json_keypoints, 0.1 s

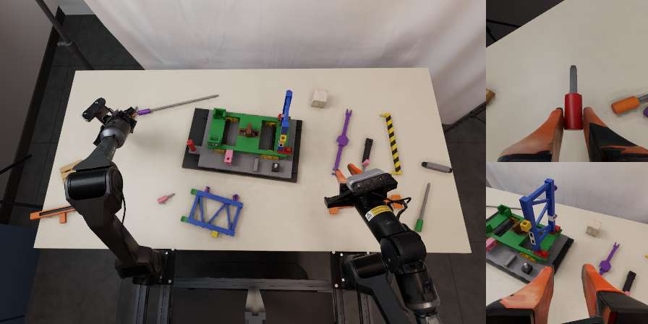R 219 -229 290, 83 24 -50, 29 -96 3, 30. L 435 475 92, 32 53 -79, 81 -58 -6, 16. Camera 2 -3 980, 33 3 -94, 2 -100 -3
{"right": {"points": [119.1, -257.9, 350.0, 211.6, -205.4, 289.1, 226.3, -253.2, 290.8]}, "left": {"points": [396.0, 411.4, 186.6, 449.3, 464.3, 91.3, 419.9, 485.6, 93.5]}}

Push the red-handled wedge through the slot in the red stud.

{"right": {"points": [119.0, -257.9, 350.0, 211.5, -205.3, 289.1, 226.3, -253.3, 290.8]}, "left": {"points": [385.0, 338.5, 212.7, 434.9, 398.0, 120.6, 419.8, 410.8, 122.8]}}
